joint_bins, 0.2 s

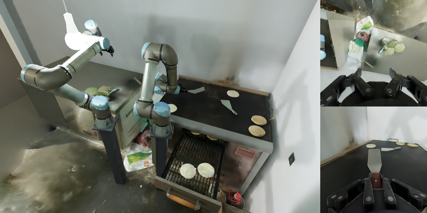R joints 83 -56 127 -187 -146 -120, 501 -383 207, 13 -86 -50, -99 -15 1, 28. L joints 73 -126 112 -104 -82 -14, 378 294 563, 48 0 -88, 0 100 0, 87. Camera -919 -368 1116, 77 13 -62, 16 -99 0

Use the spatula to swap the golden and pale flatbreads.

127 127 128 130 130 127 1 128 128 128 128 128 128 254
